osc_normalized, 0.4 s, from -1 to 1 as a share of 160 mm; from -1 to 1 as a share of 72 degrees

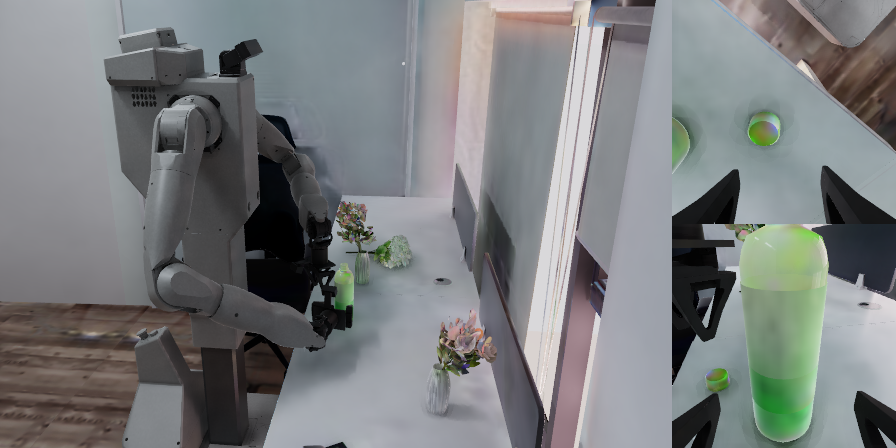R 416 -93 91, 22 97 -5, 98 -22 0, 83. L 338 58 87, -1 0 -100, -63 78 0, 50. Camera 571 -1757 980, -9 93 -34, 100 10 0

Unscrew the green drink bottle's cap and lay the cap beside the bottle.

[-0.018, -0.058, 0.011, 0.000, 0.000, 0.000, -0.87, -0.022, 0.023, 0.073, 0.000, 0.000, 0.000, -0.15]
